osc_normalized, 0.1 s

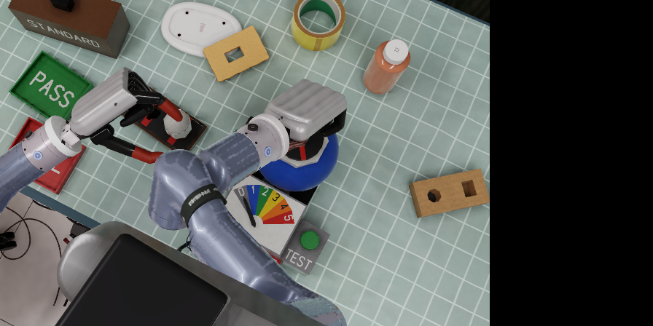R 494 7 227, 0 0 -100, 99 -16 0, 46, tips -13 62 148, -28 121 146, -27 76 81, -46 83 80, -63 89 75. L 374 165 312, -2 -100 -5, 82 -4 57, 53, tips 14 56 146, 28 126 143, 26 80 79, 43 81 74, 61 89 69. Camera 230 -36 1109, 19 10 -98, 47 -88 0

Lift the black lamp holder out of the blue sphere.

[-0.001, 0.002, -0.018, 0.000, 0.000, 0.000, -0.04, 0.000, 0.000, 0.000, 0.000, 0.000, 0.000, 0.000, 0.000, 0.000, 0.000, 0.000, 0.000, 0.000, 0.000, 0.000, 0.000, 0.000, 0.000, 0.000, 0.000, 0.000, -0.16, 0.000, 0.000, 0.000, 0.000, 0.000, 0.000, 0.000, 0.000, 0.000, 0.000, 0.000, 0.000, 0.000, 0.000, 0.000]
